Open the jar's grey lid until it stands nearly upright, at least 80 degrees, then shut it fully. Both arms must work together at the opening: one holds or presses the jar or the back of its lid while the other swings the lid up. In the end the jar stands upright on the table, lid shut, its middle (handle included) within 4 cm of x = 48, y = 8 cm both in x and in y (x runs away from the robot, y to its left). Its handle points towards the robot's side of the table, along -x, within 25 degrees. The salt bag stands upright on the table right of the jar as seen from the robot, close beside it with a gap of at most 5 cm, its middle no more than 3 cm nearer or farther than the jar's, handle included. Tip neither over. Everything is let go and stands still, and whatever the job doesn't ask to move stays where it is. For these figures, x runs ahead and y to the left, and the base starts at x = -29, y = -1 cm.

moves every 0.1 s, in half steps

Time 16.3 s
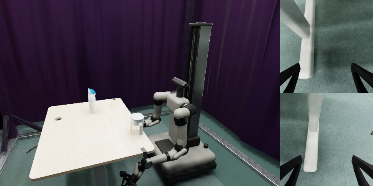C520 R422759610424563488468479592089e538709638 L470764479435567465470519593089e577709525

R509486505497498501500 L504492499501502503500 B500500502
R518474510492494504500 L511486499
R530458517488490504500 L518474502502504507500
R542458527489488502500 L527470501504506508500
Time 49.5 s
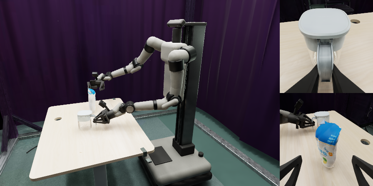C520 R408616582497525403400501504089e495571629 L425639504407534490490500599021e553604513

R499528497496500501500 L496498505
R496518499 L497500503
R499512497 Le500506519
R499512497498500499500 Le500506523
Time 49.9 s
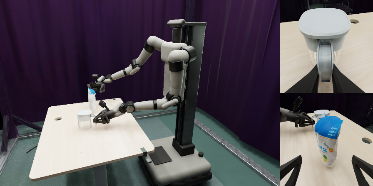C520 R408619582496523403400500504089e492572624 L424639504407534491491500600021e553604514

R497514501
R500516500498502499500
R502516494
R500518500497500501500e494518475
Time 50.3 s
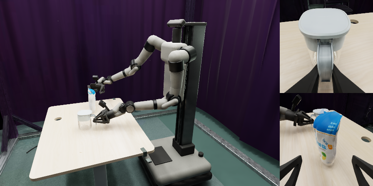C520 R408622583495522403400500505089e490572619 L424639504407535491491499600021e553605516

R501514498
R503510492 Le501510515
R503506497 Le501506515
R502504501
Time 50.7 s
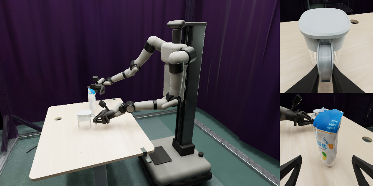C520 R408623582496521402400500504089e490574618 L424639504406534491491500600021e553606517

hold
R499500504
hold
hold
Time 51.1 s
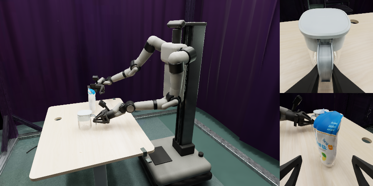C520 R408622582496521402400499504089e490573618 L424639504407534491491499600021e553606517

R499506502
R500506500
R500504500
R503506497
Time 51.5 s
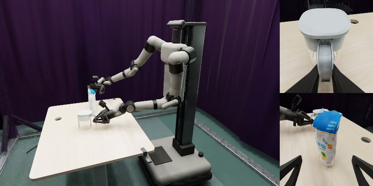C520 R407622582495521402400499505089e490574618 L424639504407535491491500600021e553606517

R503504499
hold
R496502505
R497500503
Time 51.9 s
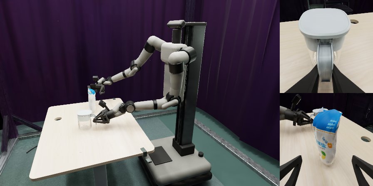C520 R407622583495521402400499506089e490574619 L424639504407535491491500600021e553606518

R503504497
R504504495
hold
hold
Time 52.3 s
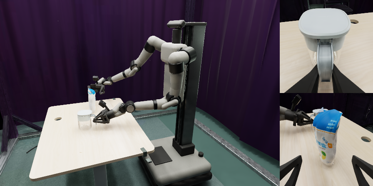C520 R408622582495521402400500505089e490574618 L424639504407535491491500600020e553606518

R503504499
R501504498
hold
hold
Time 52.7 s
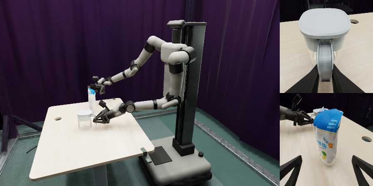C520 R408623582496521402400500505089e490574618 L424639504407535491491500600020e553606518

hold
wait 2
L500502500500500500535
L500502500500500500535
L500502500500500500530
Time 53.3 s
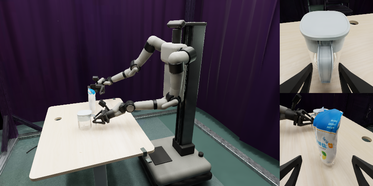C520 R408623582495521402400500505089e490574618 L424638504406534491490499600049e553606518

L502508501498500499510
L502508501
L502506501
L500504500
R501506492 L522500503500504500500
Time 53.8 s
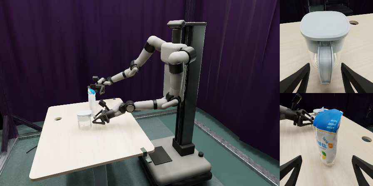C520 R408623582495521402400500505089e490574618 L424638504406533491491500600054e555606517

R500508483 L544492507500510500500
R498514468 L563492500500520500500
R498518455 L573498497503528499500
R498512463 L555502493501520498500
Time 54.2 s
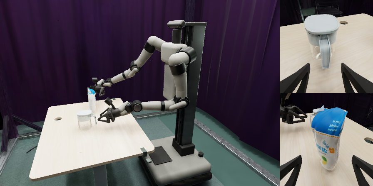C520 R408625576496521402400501504089e490575615 L435634503405532504504500600054e566608511

R498514463500498500500e498520470 L545502473499522502500
R496518456e498520463 L541496472502530505500
R499514460 L533496465499522504500
R502514463 L527500482499518502500
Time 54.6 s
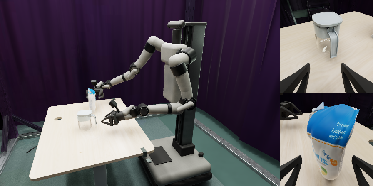C520 R408627569497521402400500503089e489577610 L442633497406530519520500598054e574607503

R498510474 L524496491503520503500
R495508479 L525494477501518504500
R495508479498498499500 L521498482499514502500
R495508484 L517500493501512503500
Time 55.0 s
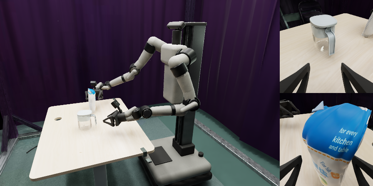C520 R407628565498521402400500502089e489578608 L446631494408527529531500595054e577607498

R498508489 L515504493501510503500
R499508489 L513506492500510500500
R498506489 L513504492500510500500
R495504490e502504482 L512502489502508501500
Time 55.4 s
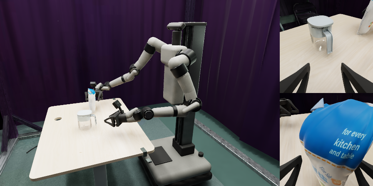C520 R408629563499521402400501501089e489579607 L448630493410526535536501593054e579607496

R497506490e501508484 L510504489502506501500
R496504494e501508485 L506506494
R496504499e501506490 L504506499
L503506499
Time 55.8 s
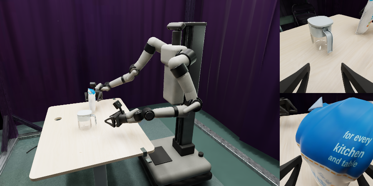C520 R407629562498521402400501502089e489579606 L449630492411526537539501592054e579606495

L503504499
L503506499
L501504498
L501506498
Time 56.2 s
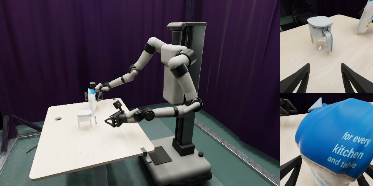C520 R407629562498521402400501502089e489579606 L450630492411525537539500592054e579606495

L501506498
L500504500
hold
hold
R500504500500500500460
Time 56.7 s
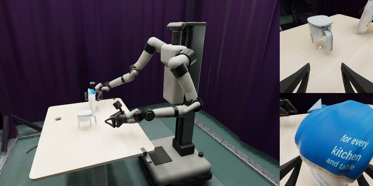C520 R407629562498521402400500502089e489579606 L450630492411526537539500592054e579606495

R500504500500500500460
R500502500500500500460
R499502502499500502460
R500502500500500500460
